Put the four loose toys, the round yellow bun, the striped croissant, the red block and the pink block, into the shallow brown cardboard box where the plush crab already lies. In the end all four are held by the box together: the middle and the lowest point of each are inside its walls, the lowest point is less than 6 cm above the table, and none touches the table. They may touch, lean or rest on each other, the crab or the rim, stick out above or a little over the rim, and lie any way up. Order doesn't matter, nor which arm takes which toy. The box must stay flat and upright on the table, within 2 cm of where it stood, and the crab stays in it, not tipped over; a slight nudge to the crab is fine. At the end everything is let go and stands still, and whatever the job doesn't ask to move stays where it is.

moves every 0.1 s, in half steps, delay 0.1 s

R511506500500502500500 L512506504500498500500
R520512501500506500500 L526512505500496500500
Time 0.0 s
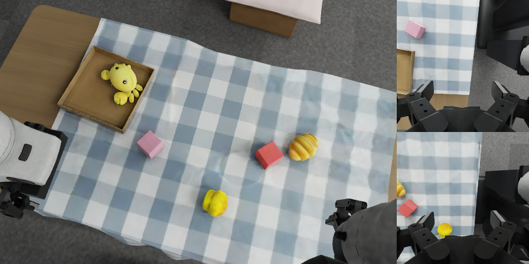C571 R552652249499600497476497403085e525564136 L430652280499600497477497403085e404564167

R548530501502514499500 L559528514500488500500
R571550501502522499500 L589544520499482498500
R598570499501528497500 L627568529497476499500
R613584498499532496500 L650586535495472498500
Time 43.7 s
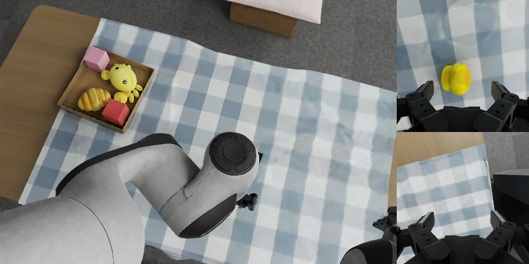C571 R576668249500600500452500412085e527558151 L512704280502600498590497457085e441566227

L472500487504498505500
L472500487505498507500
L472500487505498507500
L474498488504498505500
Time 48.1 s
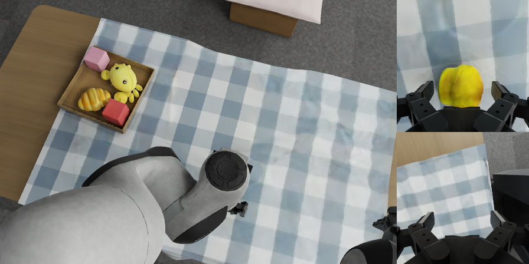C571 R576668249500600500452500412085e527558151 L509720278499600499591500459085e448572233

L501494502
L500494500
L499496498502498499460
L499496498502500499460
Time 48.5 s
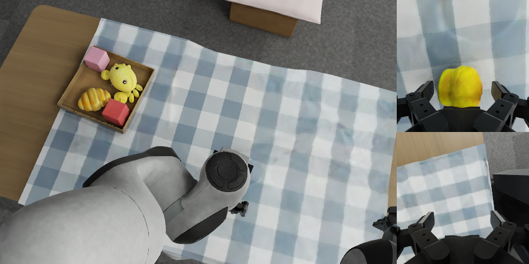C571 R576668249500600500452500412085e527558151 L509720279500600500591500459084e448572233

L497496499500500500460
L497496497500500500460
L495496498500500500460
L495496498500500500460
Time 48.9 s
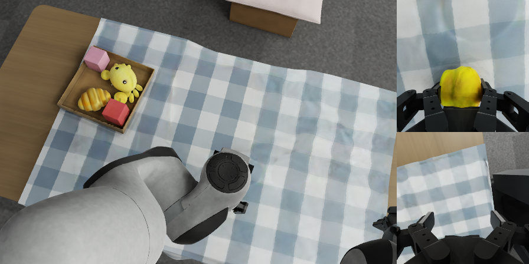C571 R576668249500600500452500412085e527558151 L509720279500600500591500459045e448572233

L495496498500500500460
L497496497500500500460
L497496497
L497496497
L497498497
L497498497
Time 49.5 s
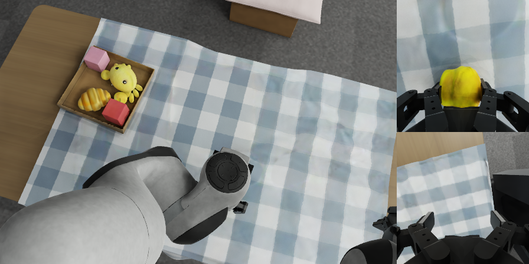C571 R576668249500600500452500412085e527558151 L509720279500600500591500459045e448572232

hold
hold
hold
hold
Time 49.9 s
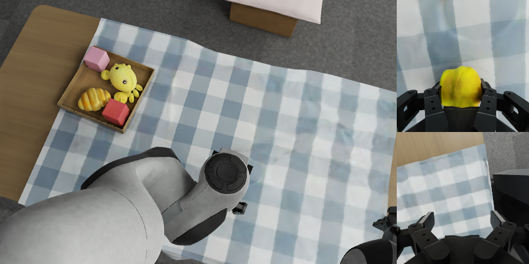C571 R576668249500600500452500412085e527558151 L509719278500600500591500459045e448571232

hold
L501486502
L499470503
L485434516
L470402527
L438386556498498501490
L412384579
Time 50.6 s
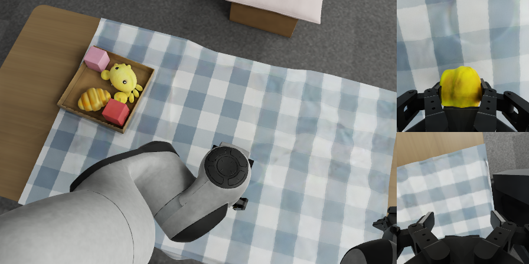C571 R576668249500600500452500412085e527558151 L508711281500600501592501460045e444568229

L385412602497498499490
L370442614
L367476617495496498490
L372498618492496497490
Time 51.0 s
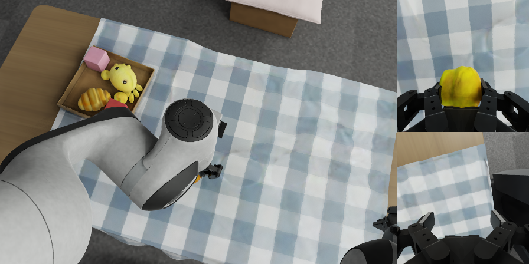C571 R576668249500600500452500412085e527558151 L491697298499600503592503462045e432562225

L378510617492496497490
L386510623492498497490
L392512633492498497490
L397516640492498497490
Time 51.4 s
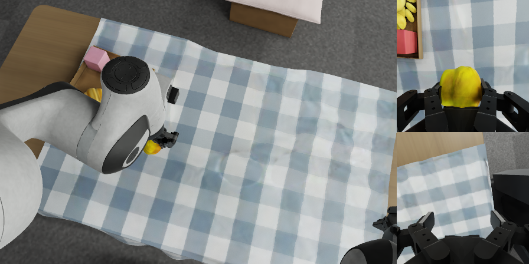C571 R576668249500600500452500412085e527558151 L468695315498600503594503465045e427562229

L397522644492498497490
L396526647492498497490
L396526649492500497490
L395526651493500494490
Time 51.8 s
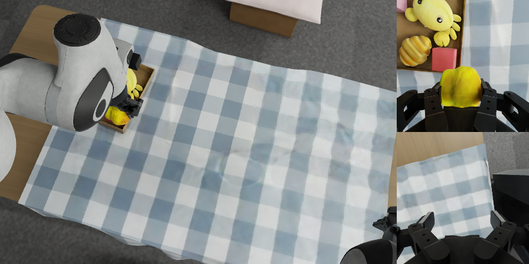C571 R576668249500600500452500412085e527558151 L449694334498600503595503468045e425566237

L399526650493500494490
L400526647493498494490
L416528633493500494490
L430528619495500493490
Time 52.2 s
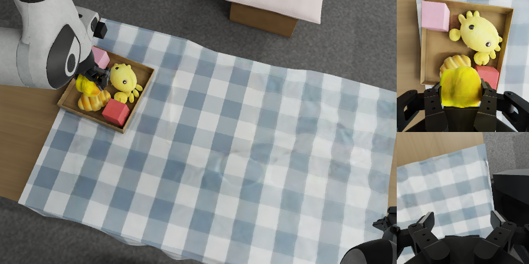C571 R576668249500600500452500412085e527558151 L430694352497600502595504470045e423572248

L457528594495502493490
L477526573495502493490
L497540548495504491490
L508552533496504491490
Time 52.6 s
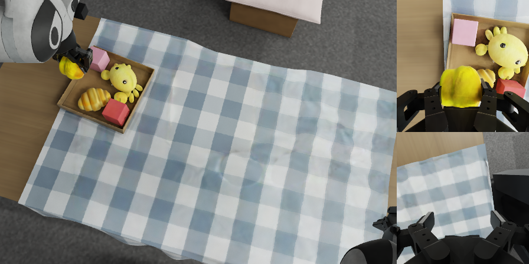C571 R576668249500600500452500412085e527558151 L420695364496600502596504471045e421579257

L513566523496504491490
L512576521496504491490
L513570523499504492490
L514560525501504491490
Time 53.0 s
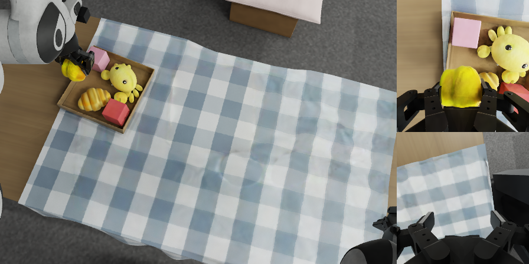C571 R576668249500600500452500412085e527558151 L419701364496600500596504471045e422582260

L514544525501504491490
L516530524500504489490
L515520522500504489490
L515518522500504489490
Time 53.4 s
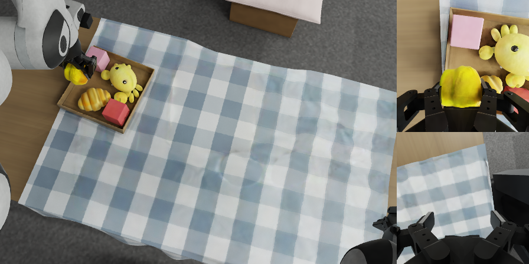C571 R576668249500600500452500412085e527558151 L419705365496600500596504471045e422584262

L515518522500504489490
L514520520498504490490
L509530518499504492490
L505538513
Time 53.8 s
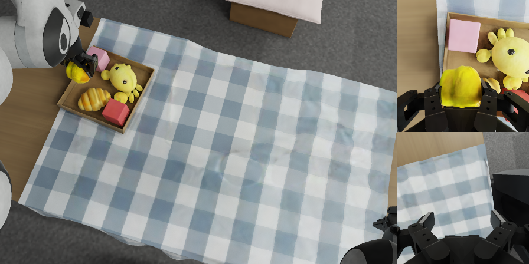C571 R576668249500600500452500412085e527558151 L420706366499600500595502470045e422585262

L503546507
L502546506
L504542505
L504536505
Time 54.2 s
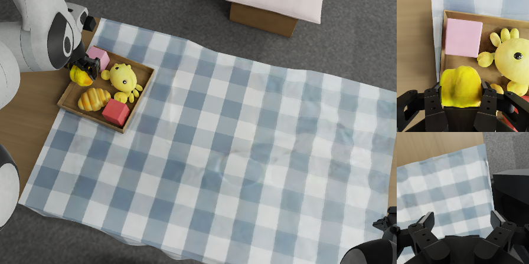C571 R576668249500600500452500412085e527558151 L420712367500600499595500469045e422588265

L502526506
L502518506
L502510506
L502504506
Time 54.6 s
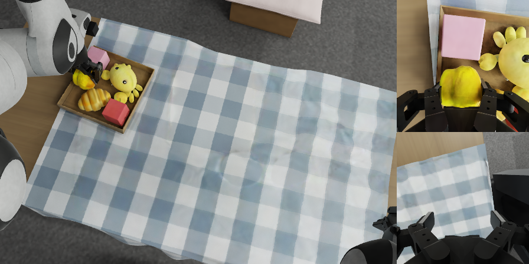C571 R576668249500600500452500412085e527558151 L421717367500600499595500469045e422591267

L503500503
L503498503
L503500503
hold
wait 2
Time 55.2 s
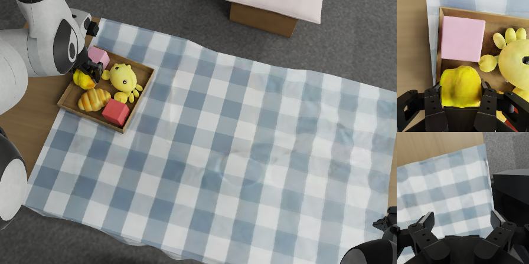C571 R576668249500600500452500412085e527558151 L421717367500600500595500469045e422591267

hold
hold
hold
L500500500500500500535
L500500500500500500535
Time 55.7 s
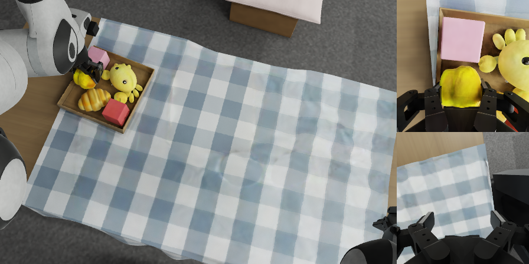C571 R576668249500600500452500412085e527558151 L421717367500600500595500469045e422591267

L500498500500500500535
L500498500500500500528
L499486496500500500516
L500472494
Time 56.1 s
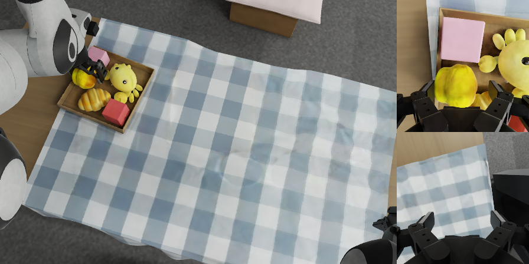C571 R576668249500600500452500412085e527558151 L421717367500600500595500469078e422591267

L499438485
L500404478
L502370450
L503350419
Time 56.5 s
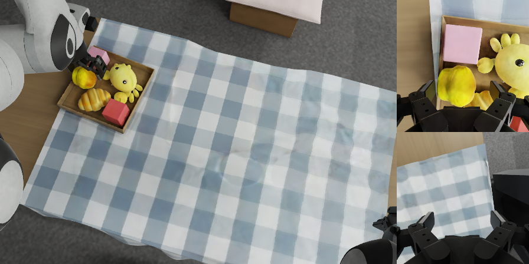C571 R576668249500600500452500412085e527558151 L422711369501600501595499469080e422588265

L505356378497500503505
L506372348496500506505
L505406340494500507505
L502434343495498508500
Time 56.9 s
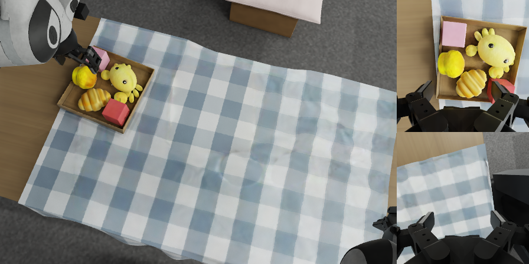C571 R576668249500600500452500412085e527558151 L424692360504600502595497468085e420576253

L498462370495496508500
L493482398497496508500
L491492431497496510500
L488498453499496509500
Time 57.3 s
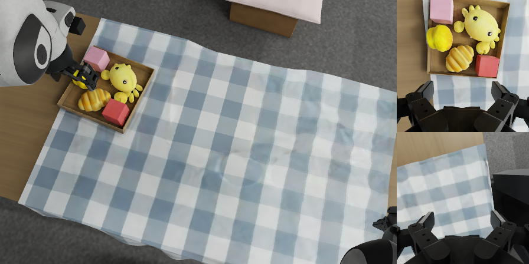C571 R576668249500600500452500412085e527558151 L426686345504600500595496468085e419567241

L488498468500496511500
L487496473500496511500
L488494475499496509500
L490494474501498508500
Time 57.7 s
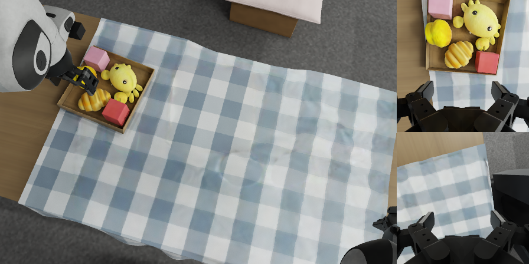C571 R576668249500600500452500412085e527558151 L425686343503600500595497469085e418566239

L493492477500498506500
L495492481
L498492488
L496496495
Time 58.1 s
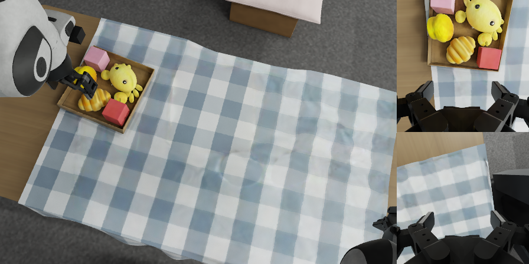C571 R576668249500600500452500412085e527558151 L424686340500600500595500469085e418565237

hold
L500504504
L500504506
L500504506
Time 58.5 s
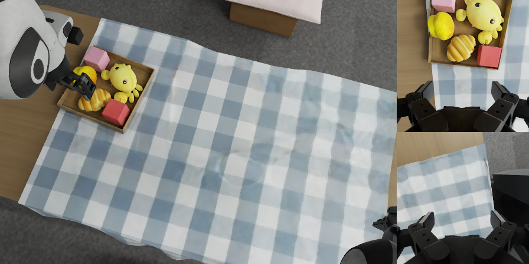C571 R576668249500600500452500412085e527558151 L424685340500600500595500470085e418564236

L500504506
L500504506
L500504506
L500504506
L500504506
L500504506
L500504506
L500504506
L502502506
L501500504
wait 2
